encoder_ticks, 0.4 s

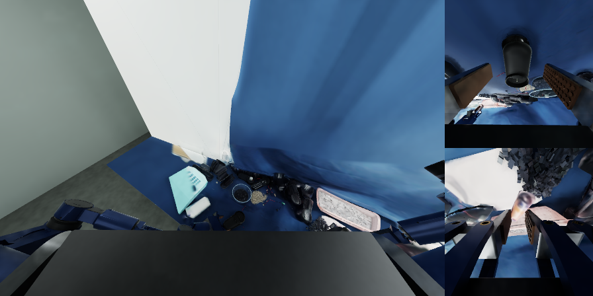R joints -78 38 -104 -9 79 -17, 196 -658 89, 43 -57 -70, 80 60 1, 22. L joints 61 88 -85 7 45 120, 219 -27 82, 28 -49 -83, 87 49 1, 74. Torso joints 247. Base. Camera 20 1 896, 71 -1 -70, 0 -100 1
1160,2485,860,1944,2947,1856,22,2746,3049,1079,2127,2558,3413,74,247,0,0,2048

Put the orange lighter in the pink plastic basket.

1165,2441,800,1949,2961,1851,13,2746,3049,1079,2127,2558,3413,75,247,0,0,2048
